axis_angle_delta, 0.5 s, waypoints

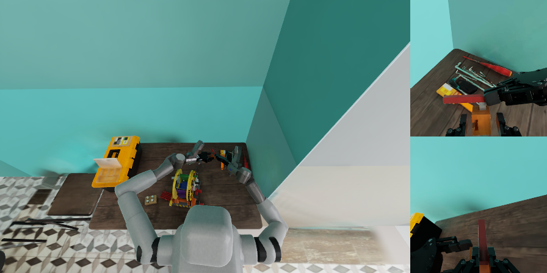R 566 -75 238, 75 60 -27, 30 -68 -67, 12. L 559 -31 236, 40 -80 -44, -87 -48 9, 40. Camera -48 -1 1192, 64 1 -77, 0 -100 -1

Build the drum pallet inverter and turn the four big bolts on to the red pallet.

right position: -2.5 -1.0 1.0; rotation: -0.42 -0.88 0.20 5.0; gripper: 0.0
left position: -1.7 3.6 1.9; rotation: 0.88 0.41 0.25 0.3; gripper: 4.0
